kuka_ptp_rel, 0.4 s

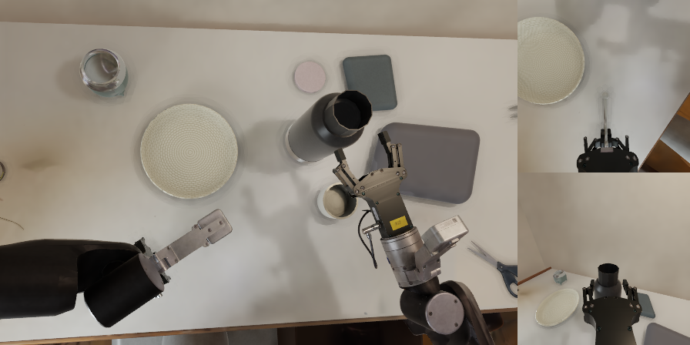R joints -49 39 13 -126 36 -13 4, 379 -252 247, 94 35 -1, 35 -94 0, 69. L joints -66 36 109 -122 -116 48 60, 208 76 29, 6 -7 -100, -84 -54 -1, 7. Camera 279 5 867, 10 -15 -98, -3 -99 15

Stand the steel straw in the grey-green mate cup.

R: GRIP(69.4)
L: PTP_REL {A1 -8.21, A2 -2.90, A3 1.46, A4 1.34, A5 7.00, A6 6.44, A7 -6.36}
L: GRIP(0.0)
